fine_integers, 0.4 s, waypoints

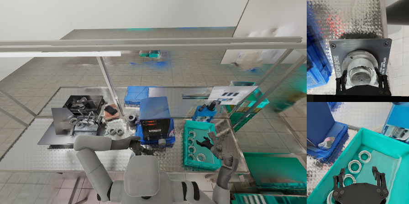R 360 -437 201, 76 31 -57, 38 -93 0, 72. L 265 101 107, 0 0 -100, -98 21 0, 72. Camera -51 -53 1168, 66 2 -75, 0 -100 -2
36042,-43655,20097,-25864,-5093,-13578,7240,26474,10062,10727,-19756,24385,31,7176

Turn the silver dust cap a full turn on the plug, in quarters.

36042,-43654,20097,-25864,-5093,-13578,7240,26598,9867,10758,-17714,25932,-14,5790
